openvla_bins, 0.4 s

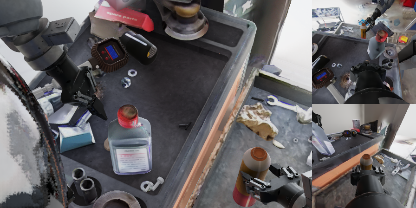R 216 142 915, -29 -23 93, 94 -27 22, 59. L -109 28 888, 48 65 60, -25 75 -61, 0. Camera 790, 0 -62 -79

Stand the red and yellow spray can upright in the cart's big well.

128 108 104 128 128 128 44 121 133 131 131 127 126 88
